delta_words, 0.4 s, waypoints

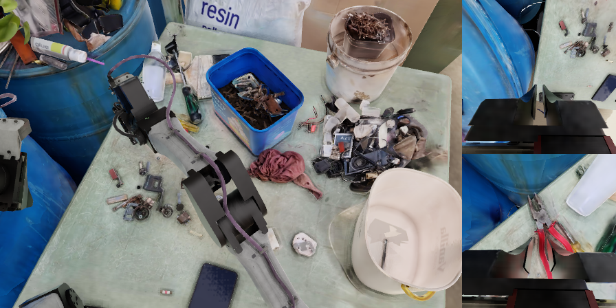R -237 790 519, -43 69 59, 81 1 58, 32. L -389 634 259, 5 91 41, 99 0 -11, 13. Camera 815, 0 87 49, 100 0 0

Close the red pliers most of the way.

R right 4 down 8 near 1 cw 1 tipright 1 close 32 L right 0 tipaway 0 close 1
